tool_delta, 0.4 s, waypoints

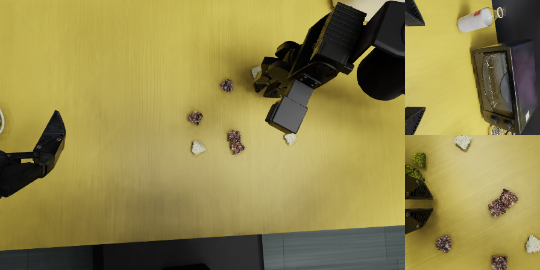R 275 668 191, 0 100 -1, -90 1 44, 14. L -135 503 111, 20 59 78, 97 0 -25, 108. Camera 704, 22 97 13, 98 -22 0

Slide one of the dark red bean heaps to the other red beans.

R495539498499499489499
